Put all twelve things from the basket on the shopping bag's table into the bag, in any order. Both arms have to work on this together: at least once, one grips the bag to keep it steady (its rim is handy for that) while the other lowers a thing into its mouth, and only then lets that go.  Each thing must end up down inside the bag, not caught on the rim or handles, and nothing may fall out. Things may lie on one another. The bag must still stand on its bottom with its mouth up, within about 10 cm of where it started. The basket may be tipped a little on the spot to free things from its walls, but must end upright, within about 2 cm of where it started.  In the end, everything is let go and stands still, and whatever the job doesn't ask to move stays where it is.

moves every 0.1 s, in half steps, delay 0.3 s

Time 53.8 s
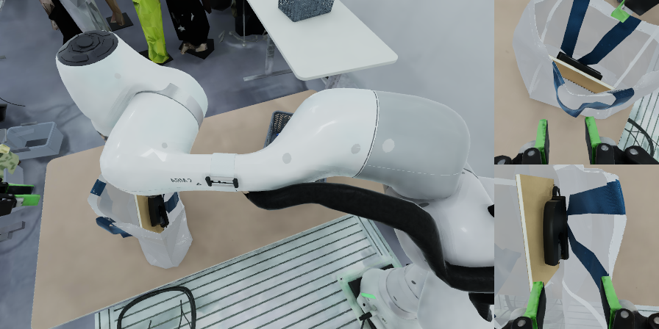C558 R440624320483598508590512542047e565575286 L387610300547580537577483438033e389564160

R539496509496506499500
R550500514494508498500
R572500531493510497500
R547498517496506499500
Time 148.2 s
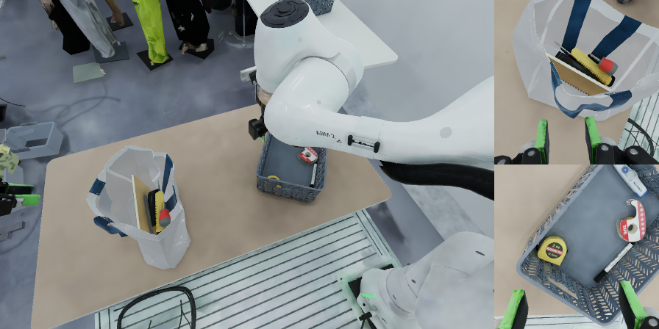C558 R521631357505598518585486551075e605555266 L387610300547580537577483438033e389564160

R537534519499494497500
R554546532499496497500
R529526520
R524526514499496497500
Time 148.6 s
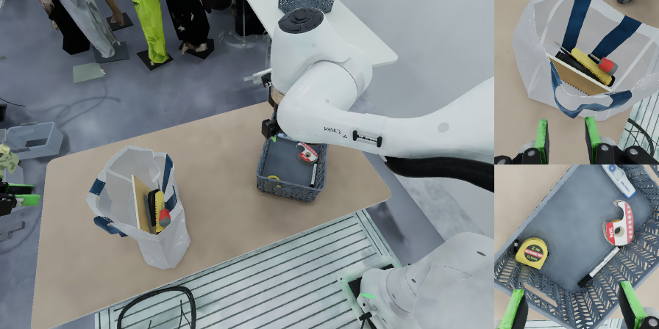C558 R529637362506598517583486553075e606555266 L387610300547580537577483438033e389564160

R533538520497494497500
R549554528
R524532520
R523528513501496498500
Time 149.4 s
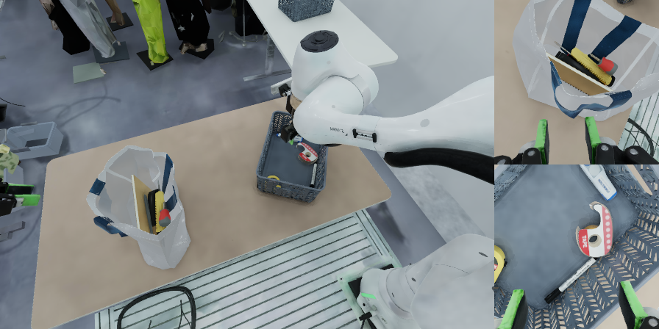C558 R542650369509599515580484557075e607555268 L387610300547580537577483438033e389564160

R518520509501496498500
R523524513
R516520513
R509514510498498499500
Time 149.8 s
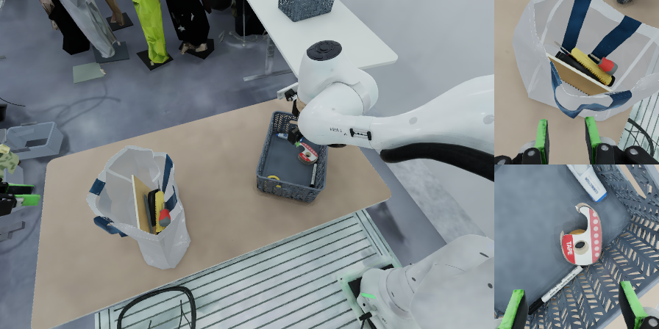C558 R549658373510599513579484560075e606556271 L387610300547580537577483438033e389564160

R510512508
R507512509
R506510507
R506512507
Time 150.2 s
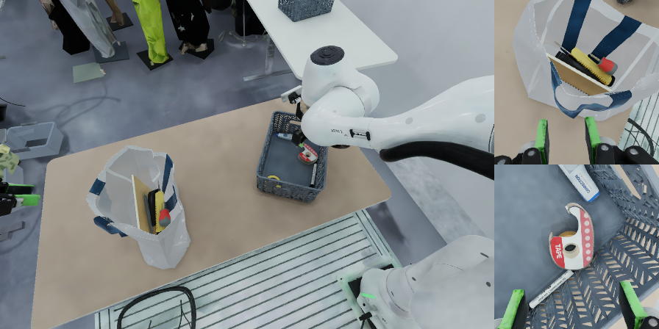C558 R552662375511599513578484560075e605556272 L387610300547580537577483438033e389564160

R508512507
R504508506
R501502503
hold
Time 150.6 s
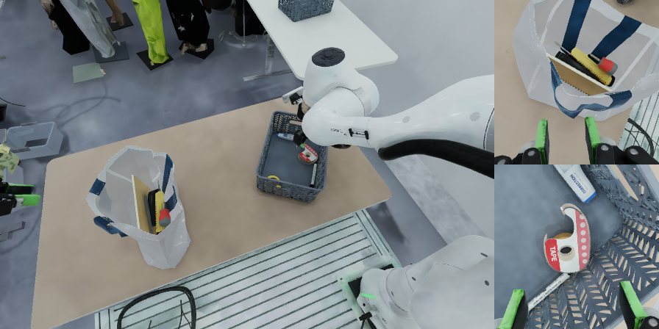C558 R554664376511599512578484560075e605556273 L387610300547580537577483438033e389564160

hold
R499530502
R500560504
R501578507
R503570510
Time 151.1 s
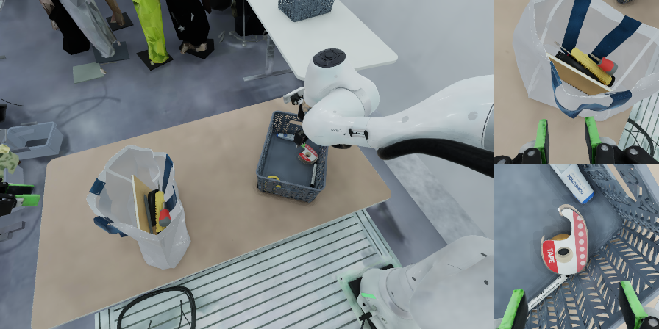C558 R554665376511599512578484561075e604557275 L387610300547580537577483438033e389564160

R501554507
R502546505
R502530505500500500500
R500522504
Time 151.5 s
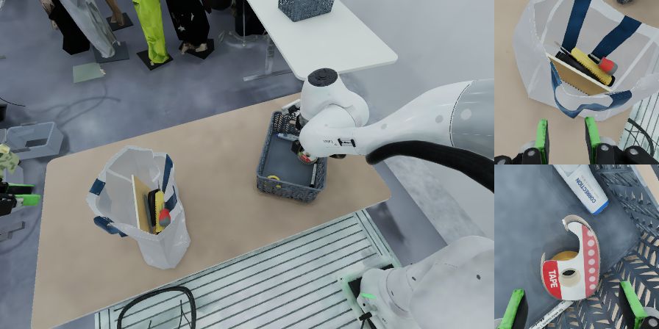C558 R555680376511599512578484561075e601558280 L387610300547580537577483438033e389564160

R500520504
R500526504
R501522503
R501516503
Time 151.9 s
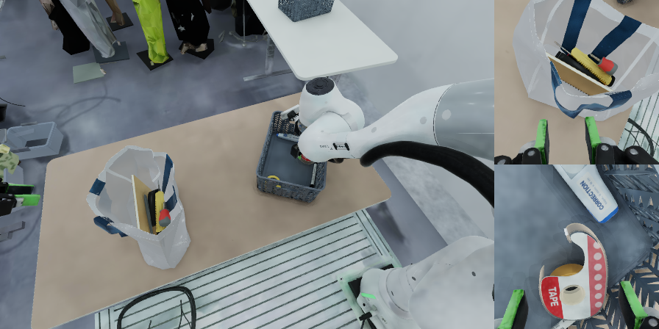C558 R555686377511599512578484561075e598559283 L387610300547580537577483438033e389564160

R501508503
R501512503
R501514503
R501518503
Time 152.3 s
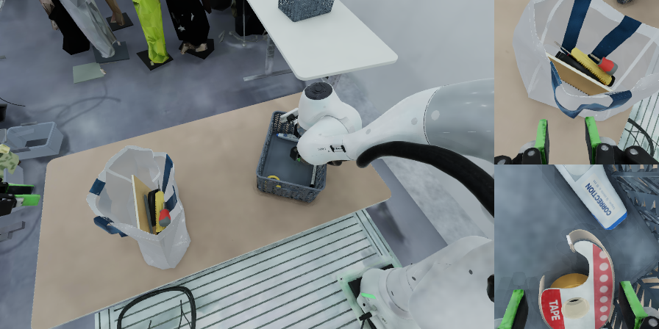C558 R555689377510599512578484561075e597560285 L387610300547580537577483438033e389564160

R500510504
R500504504
hold
R499500502499500502460
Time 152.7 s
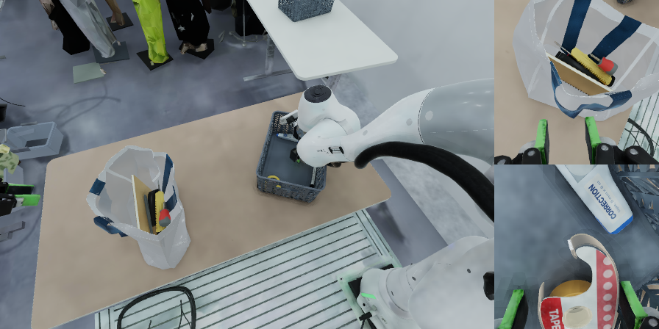C558 R555692377510599512578484561075e596561286 L387610300547580537577483438033e389564160

R499500502499500502460
R499500502500500500460
R500502500500500500460
R500502500500500500460
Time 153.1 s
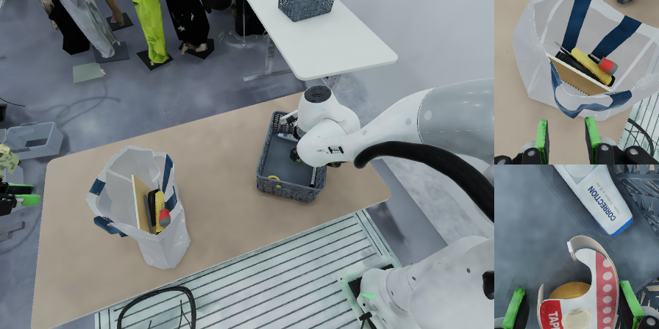C558 R555691378510599512578485561066e596561286 L387610300547580537577483438033e389564160

R500502500500500500460
hold
hold
hold
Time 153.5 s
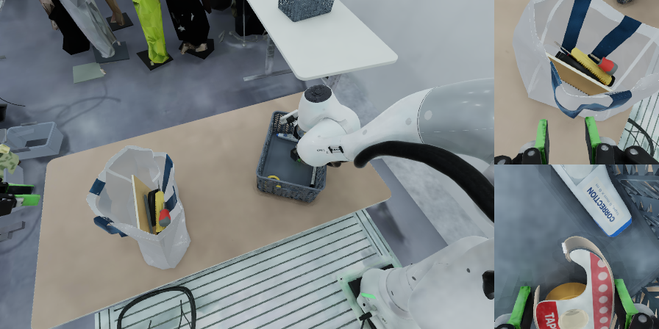C558 R555691378510599512578485561065e597560285 L387610300547580537577483438033e389564160

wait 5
R499468497
R495436496
R495392491
R494378487
R481384482
R466392478497498501490
R443402471498490506490
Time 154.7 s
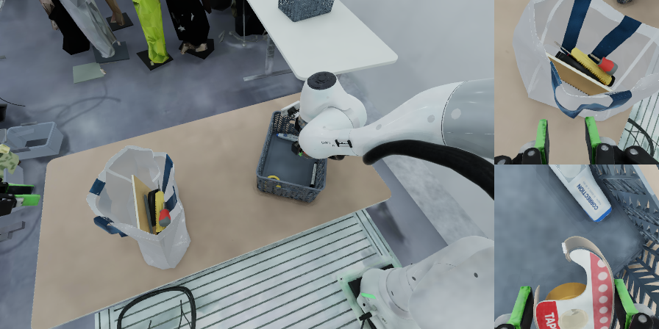C558 R554674377510599513578484561065e601558279 L387610300547580537577483438033e389564160

R432410466498482510490
R423424461500482511490
R419430459500484511490
R418432458498484510490
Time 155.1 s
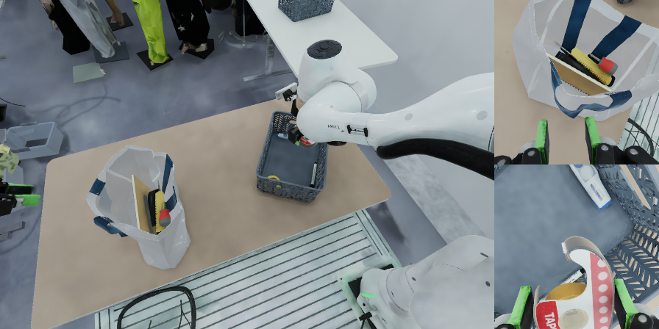C558 R543654372505599513574488566065e605556271 L387610300547580537577483438033e389564160

R418430458498482510490
R418430458500482511490
R414434457500484511490
R429448463499486508490
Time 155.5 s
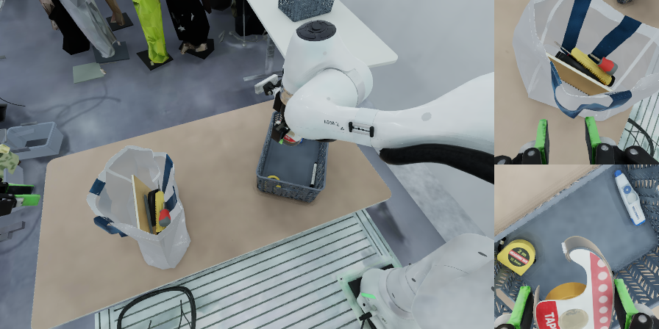C558 R525640364495599513565493575065e605555268 L387610300547580537577483438033e389564160

R440462472498488506490
R445470476498488506490
R463476481500492504490
R461476478500494504490
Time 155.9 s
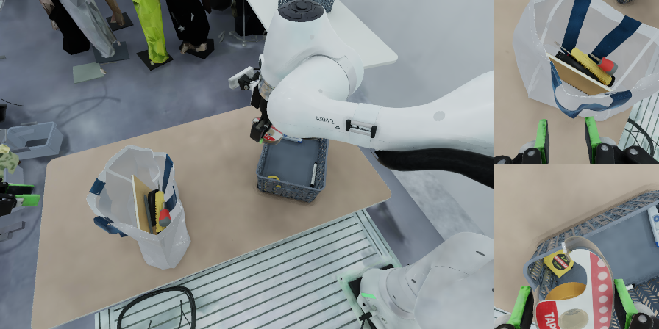C558 R508630356487598512557497582065e603555268 L387610300547580537577483438033e389564160

R452478474500494504490
R435472468500492506490
R459480479499494502490
R463484481499494502490
